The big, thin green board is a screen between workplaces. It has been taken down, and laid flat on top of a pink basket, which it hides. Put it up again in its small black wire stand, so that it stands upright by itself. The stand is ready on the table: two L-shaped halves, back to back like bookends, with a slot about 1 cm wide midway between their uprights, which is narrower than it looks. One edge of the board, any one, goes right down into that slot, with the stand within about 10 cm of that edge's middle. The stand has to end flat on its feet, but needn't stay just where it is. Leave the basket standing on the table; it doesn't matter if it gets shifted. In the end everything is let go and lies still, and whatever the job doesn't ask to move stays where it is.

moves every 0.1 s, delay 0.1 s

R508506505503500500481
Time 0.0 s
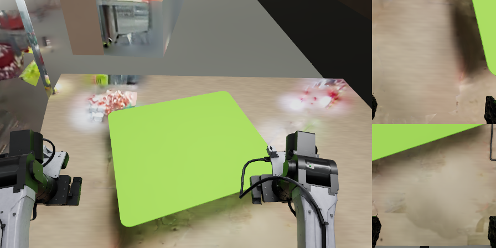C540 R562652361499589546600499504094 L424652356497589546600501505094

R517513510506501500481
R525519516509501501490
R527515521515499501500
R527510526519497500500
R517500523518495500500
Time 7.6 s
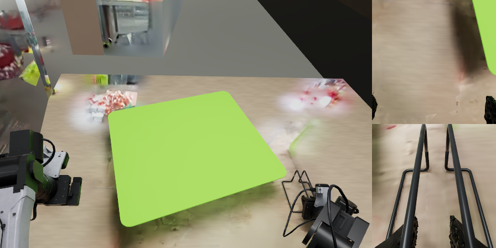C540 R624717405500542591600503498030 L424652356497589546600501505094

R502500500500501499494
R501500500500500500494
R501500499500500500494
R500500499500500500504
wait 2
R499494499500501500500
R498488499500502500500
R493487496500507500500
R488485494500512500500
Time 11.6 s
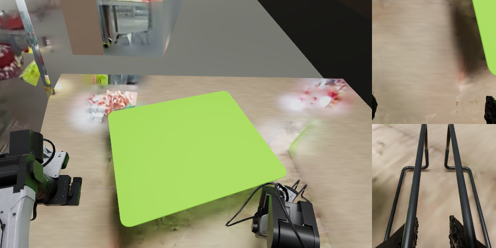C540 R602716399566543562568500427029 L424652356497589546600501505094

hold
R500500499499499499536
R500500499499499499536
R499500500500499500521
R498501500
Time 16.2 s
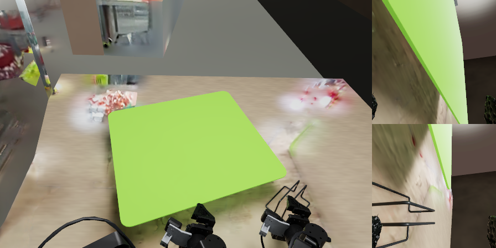C540 R589695381502519598519404518093 L516694371497520598526405520094

R484497530502487488500 L512490513512489484500
R486496526502490492500 L508491510510491487500
R487496524501492494500 L507494509508492490500
R489497521501494496500 L506498507506494493500
R493498519500496497500 L505499506505494495500
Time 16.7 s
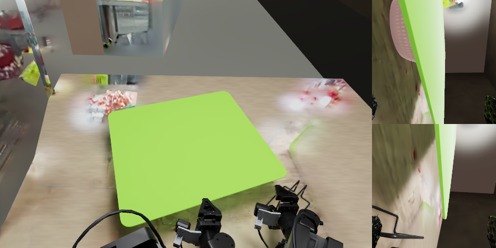C540 R584695391491518598503402519093 L521693376490510599508401510094

R496500517 L504499505504495496500
R497500515 L504500505503496497500
R497502514499498500500 L503501504502496498500
R497503514 L503502505502496499500
R497502514498498500500 L503503505502496499500
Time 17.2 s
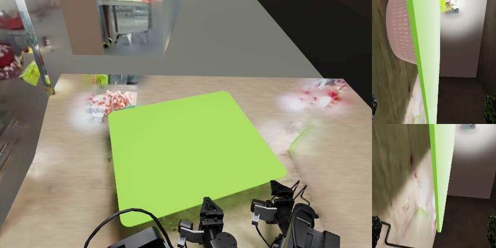C540 R582695396489518598499402518093 L523693377488507599502400507094

R498500512 L502503504502497499500
R498500509 L501502502
R499503507
R499504506497499502500
R499504506497499502500 L500502501500498502500
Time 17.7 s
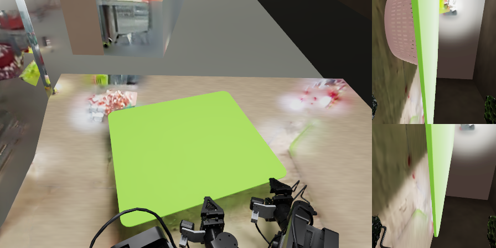C540 R581694397489517598498402517093 L524693378487505599500400505094

R499504506497499502500 L500502501
R499505505497499502500
R499505502498499502500
R499504500
hold
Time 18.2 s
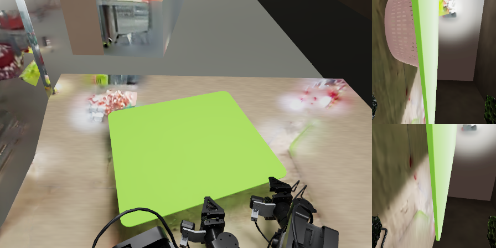C540 R581695399489519597498402519093 L524694378485505599501400505094

hold
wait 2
R498499509505500501500 L496502511501494500500
R496500517510499502500 L491504521502488501500
R494497525514500502500 L485505531503484501500
R494488529518501501500 L478505535503482502500
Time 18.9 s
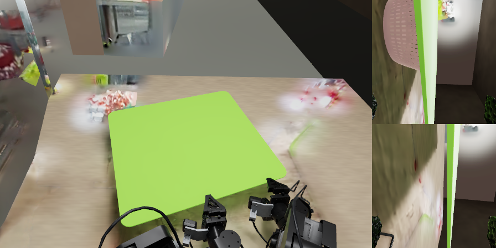C540 R580700402487520597502402520093 L524694382479504598501400504094

R496476526519502499500 L478502530502486501500
R498472522518502498500 L482499524502490501500
R501474514514502498500 L488497515501495501500
R501479510510502498500 L493498511
R501484505508502499500 L496500506
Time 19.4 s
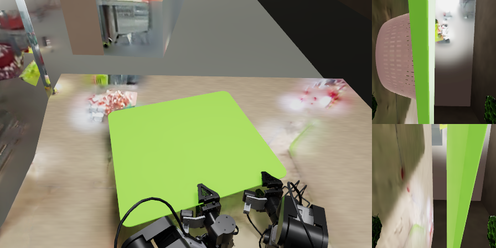C540 R578699411485508599502400508093 L518695393464501593501400501094

R501488503506502499500 L498501505
R502490502505502499460 L499501504500500501460
R502491501505502499460 L499501503500500501460
R502491501505502499460 L498501503500500500460
R502491501505501499460 L498501502500500500460
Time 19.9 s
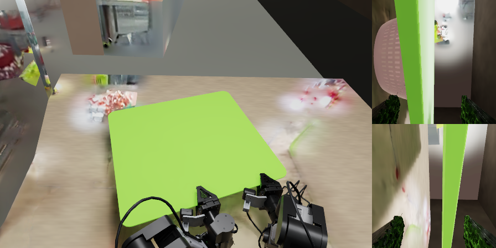C540 R578698412486506599502400506049 L518695393464500593502400501050

R502492501504501499460 L498501502500500500460
R501494500503501499475 L499501501500500500474
R501499500501501500493 L501501501500501500491
R501502499
R501502499
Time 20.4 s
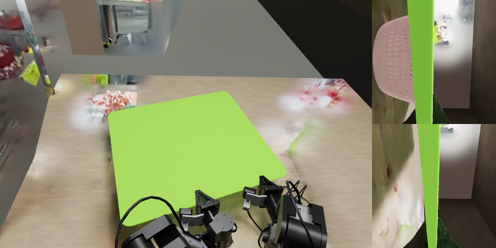C540 R578695412487502599500400502004 L517695394463500593501400500004

hold
R501495499 L500495500
R501488499 L500488500
R499480498498502503496 L497475502499502503497
R496473497497504505496 L493462505498504506497
R495471495497506508496 L491454507498505508497
R495474494498506509496 L491455506497506509496
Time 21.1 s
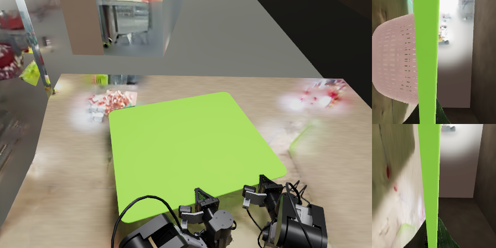C540 R577693412488504599501400504004 L516692395464500593502400501004

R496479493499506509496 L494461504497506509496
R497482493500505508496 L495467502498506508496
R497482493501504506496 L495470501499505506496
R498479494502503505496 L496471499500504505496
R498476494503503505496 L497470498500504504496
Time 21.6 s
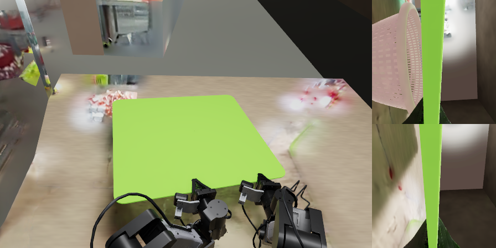C540 R575692412494508600510401508004 L514685398469500595511401504005

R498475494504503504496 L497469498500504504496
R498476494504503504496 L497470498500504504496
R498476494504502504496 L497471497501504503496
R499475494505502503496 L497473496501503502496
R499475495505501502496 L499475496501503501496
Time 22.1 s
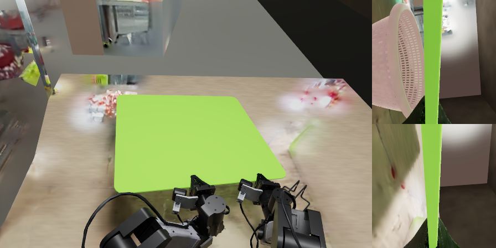C540 R575691411497509600514401510004 L513682399470500595515401505005

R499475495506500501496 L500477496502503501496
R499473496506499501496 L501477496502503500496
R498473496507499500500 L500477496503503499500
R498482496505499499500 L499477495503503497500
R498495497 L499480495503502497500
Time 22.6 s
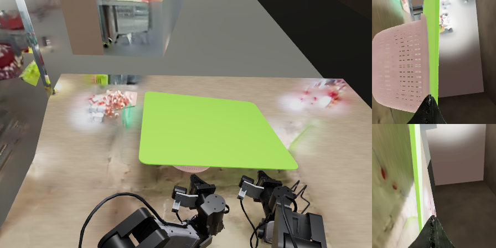C540 R575685410498504600516401505000 L513680399472500596519402506000

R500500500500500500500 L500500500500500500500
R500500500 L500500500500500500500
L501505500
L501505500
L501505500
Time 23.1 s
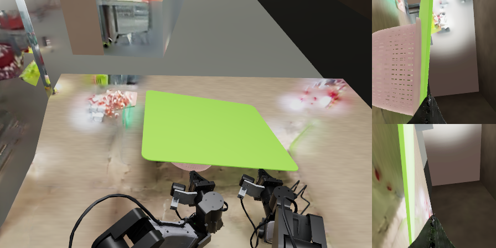C540 R575683410498503600516401503000 L512675399472499596516401503000

R506504503498500500540 L502506503498498501540
R513509505496499501540 L503506506496496502540
R522516509492499501536 L505507510493492503540
R527521513490498502513 L506508513492490503527
R523525514489497502506 L504514511492489504519
R517533513487496503500 L502526509490489506506
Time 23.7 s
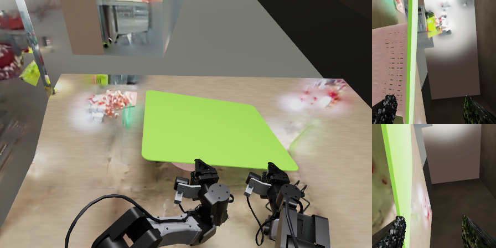C540 R582682411500503600516401503051 L515669401469500595515401505062

R512537511486495503500 L501535507489490508500
R511534510487496502500 L501534507490490508500
R510530509488496502500 L500529505491491507500
R508528508489496501500 L499526505493492505500
R507528507490496501500 L498525504494492505500
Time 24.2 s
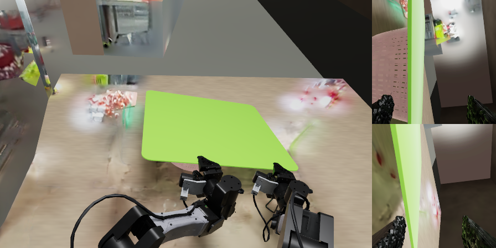C540 R587686414498510599519402510051 L516671404463506593518402513065

R508528507490497501500 L498525503494492505500
R508529506490497501500 L499525504494492505500
R508527507490497501500 L498524504495492505500
R506525505492497501500 L497524502496493505500
R504524505493497501500 L496524501496494506500
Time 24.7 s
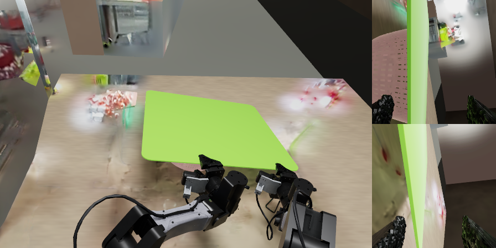C540 R590688415497515599520403515051 L517672405460509591518403517065

R502523503493497501500 L496523501497494505500
R501522504493498500500 L497522501497494505500
R501520504494498500500 L497521501498494504500
R502519504494498500500 L497519501498496504500
R501517503495498500500 L497512500499497503500
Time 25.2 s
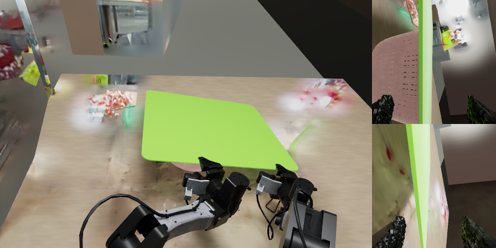C540 R590690416496517598520404517051 L517676405457509590521404520065

R501512501496499500500 L498503500
R500506500
hold
hold
hold
